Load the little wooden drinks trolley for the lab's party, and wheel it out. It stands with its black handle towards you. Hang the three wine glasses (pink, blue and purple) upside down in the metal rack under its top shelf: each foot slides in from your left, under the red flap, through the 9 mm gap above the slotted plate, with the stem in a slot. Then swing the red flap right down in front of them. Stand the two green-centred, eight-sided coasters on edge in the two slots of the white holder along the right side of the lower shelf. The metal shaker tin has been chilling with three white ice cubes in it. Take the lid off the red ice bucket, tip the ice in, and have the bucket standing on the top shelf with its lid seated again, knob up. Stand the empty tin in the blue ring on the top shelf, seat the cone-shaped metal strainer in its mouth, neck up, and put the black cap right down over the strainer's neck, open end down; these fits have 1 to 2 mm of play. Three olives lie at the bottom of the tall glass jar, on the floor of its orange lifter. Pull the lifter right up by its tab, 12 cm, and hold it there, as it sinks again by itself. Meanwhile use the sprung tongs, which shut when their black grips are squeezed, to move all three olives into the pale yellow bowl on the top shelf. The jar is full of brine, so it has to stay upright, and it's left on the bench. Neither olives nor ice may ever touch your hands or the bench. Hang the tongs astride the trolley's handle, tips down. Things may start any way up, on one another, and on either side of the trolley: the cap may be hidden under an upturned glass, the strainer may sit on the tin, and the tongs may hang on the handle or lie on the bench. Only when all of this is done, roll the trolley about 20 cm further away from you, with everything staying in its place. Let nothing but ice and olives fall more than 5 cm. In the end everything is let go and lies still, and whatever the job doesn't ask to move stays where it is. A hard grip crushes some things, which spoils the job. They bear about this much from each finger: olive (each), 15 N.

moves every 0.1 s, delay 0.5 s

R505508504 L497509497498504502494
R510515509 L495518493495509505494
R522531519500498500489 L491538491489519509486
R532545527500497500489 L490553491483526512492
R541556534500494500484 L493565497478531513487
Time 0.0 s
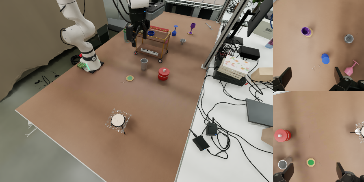C552 R505583392506600498436502423088e407527467 L652584630508600497457501410087e545530694

R545563537499493501494 L495570502475533512494
R547565537499491501489 L496570506472534510489
R547564535499490502495 L497568508470534508495
R547563533498488502489 L497566509468533506491
R547562532498487502494 L498564509467532505500
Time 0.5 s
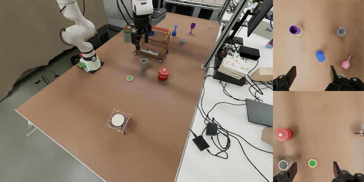C552 R512593398505600499440502420075e410527466 L648597627493599485439484423072e548531694

R548562532498487501489 L498562510465530503491
R549561532499486501494 L497560510464529503495
R550561532499486501492 L497558511462528502492
R552560531499486501500 L497556511460527501500
R553559531499487501500 L499553509458525500493
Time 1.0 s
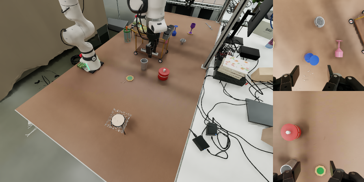C552 R529618413502600500452501412058e420531463 L647623631468586460418454465057e559535695

R554559530500489501500 L501551507457523499500
R550554527500493500500 L502548505455520498500
R546548523500496499500 L503547503454518498500
R536535515 L501543500453515497500
R528524509 L500541499453513496500
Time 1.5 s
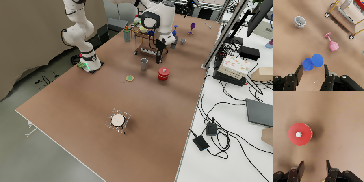C552 R545642428500600500468500405049e434539459 L644648638448562441417447518047e578547697

R520510503 L499532494456509496500
R515502499 L498524491459507497500
R512497497 L499513489468504497500
R509496497 L500504489475502498500
R508497497 L502497492484501498500
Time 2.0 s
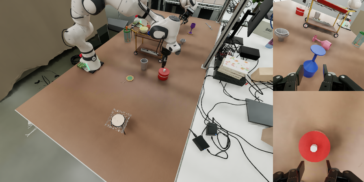C552 R557661438499600502476501403049e447549457 L641668642434528431425470559044e597570703

R507498498 L504492495490501499500
R506499499 L505490498494501499500
R504500500 L505490500496500500500
R503501500 L503491500497500500500
L502492500497500500500
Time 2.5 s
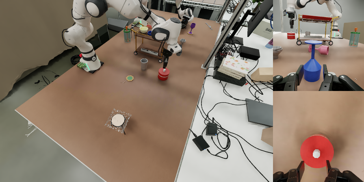C552 R559662438499600502476501403049e449552457 L638677639430504429429494570044e606590708

L501494500
L501496500
hold
R498499500
R498499500
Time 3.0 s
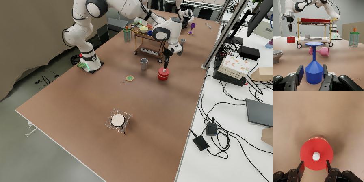C552 R561662438500600500474500403049e450552457 L639675638429501429429499571044e607593708

R498499500
R498499500
R498499500
R498499500
R498507500
R499514500
R499524500
R501532500
R502530500
R503526499
R503518499
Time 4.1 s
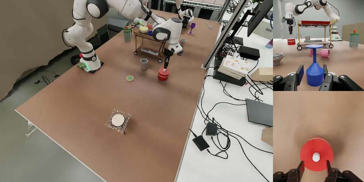C552 R561662438500600500474500403049e451553457 L639674638430500429429500570044e607593708

R503513498
R503507498
R503505498
R503503498
R503503498
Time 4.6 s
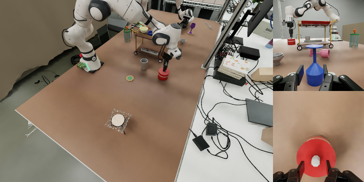C552 R560671438498600501475501403049e453556456 L639674638430500429429500570044e607593708

R503503498
R503503498
R502503498499500499460
R500503499499500499460
R499502499499500500460
R499501500499500500466
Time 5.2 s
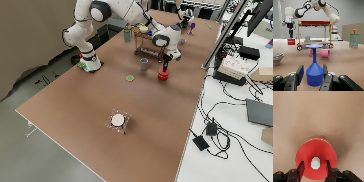C552 R561673438499600501475501403049e454557456 L639674638430500429429500570044e607593708

R499500500500500500476
R499500500500500500482
R499500500500500500482
R499500500500500500482
hold
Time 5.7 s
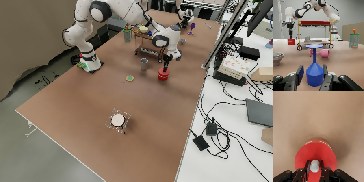C552 R562673438500600500475500403018e454557456 L639674638430500429429500570044e607593708

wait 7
R499491500
R499483500
R498473500
R497464500
R490460494
R481461489
R467470478501500503490
R456479469502500503490
R444494459503499503490
R437505454504498502490
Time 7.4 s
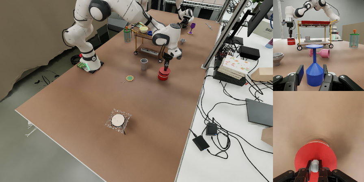C552 R563668437502600499475499403018e452555456 L639674638430500429429500570044e607593708

R436518452504498500490
R438527454503497500490
R446533462503497499490
R454536469503497499490
R469533481503497499490
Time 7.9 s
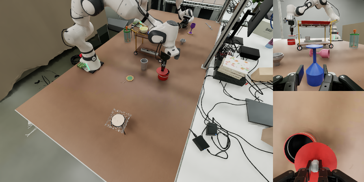C552 R549664424499600498472498404018e445549454 L639674638430500429429500570044e607593708

R482530489502497499490
R495526497502497498490
R503524501502497498490
R506518501502497499490
R507513500502497499490
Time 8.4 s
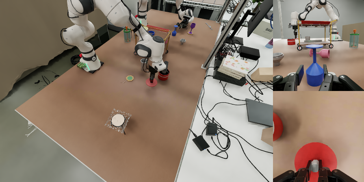C552 R527678407498600499472498404018e439546448 L639674638430500429429500570044e607593708

R508509498501497499490
R508507497501497499490
R508506497501497499490
R508505497501497500490
R508503497501497500490
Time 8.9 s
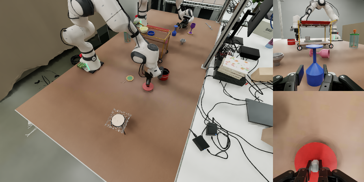C552 R524687407499600500472499404018e440548446 L639674638430500429429500570044e607593708

R509502497501497500490
R509501497501497499490
R509501497501497499490
R509501497501497499490
R509501497501497500490
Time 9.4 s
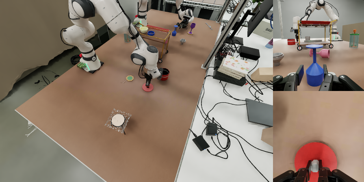C552 R524690407499600500472500404018e441549445 L639674638430500429429500570044e607593708

R508501497
R507501498
R504501499501499500526
R501501501501500501526
R499501502501500501526
R498500503501500501516
R498498502501500501507
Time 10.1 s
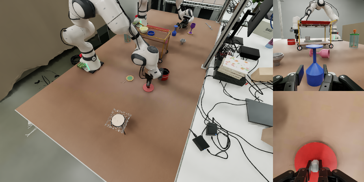C552 R526690406500600500475500403019e441550445 L639674638430500429429500570044e607593708

R498497502
R499497501
R499498501
R498498500
R498498500
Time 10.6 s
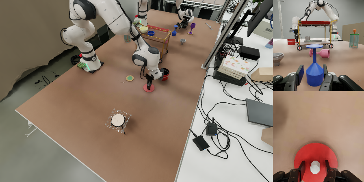C552 R527691405500600500475500403045e442551444 L639674638430500429429500570044e607593708

R499498501
R499498501
R499498501
R499499501
R499499501
R499499501
R499499501
R499499500
R499499500
R499499500
R498499501
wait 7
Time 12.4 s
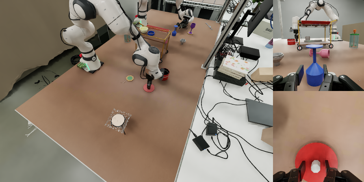C552 R527690406499600501475501403044e442551444 L639674638430500429429500570044e607593708

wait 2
L495500494
L490500488
L482499480
L477498474
L475495471
L476494471
L481493476498497499500
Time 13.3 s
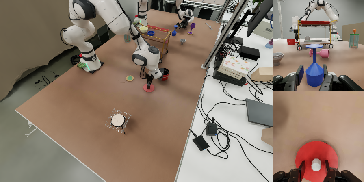C552 R526690406499600501475501403044e442551444 L638674638429500429429500571044e606593707

L486493482497496499500e495484504
L491494487497496499500e496488508
L494494490496496498500
L497494494496497498500
L499494496496497498500
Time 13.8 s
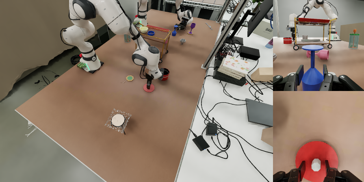C552 R526690406499600501475501403044e442551444 L630675629427501431431497573044e606589704

L501494497497497498500
L501495498497497498500
L502495498497497498500
L502495498496497499500
L502495498497498499460
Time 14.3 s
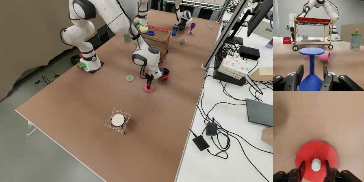C552 R526690406499600501475501403044e442551444 L627675626428501431431497572044e605586704

L501497499498498499460
L501498498499499500460
L501499498499499500467
L501499498500500500477
L501500498500500500486
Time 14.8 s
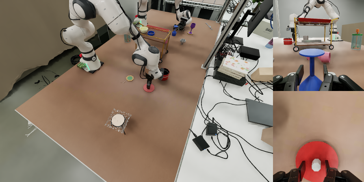C552 R526690406499600501475501403044e442551444 L627674626429500430430499571042e605585705

L501500499500500500490
L501500499500500500490
L501500500500500500490
hold
hold
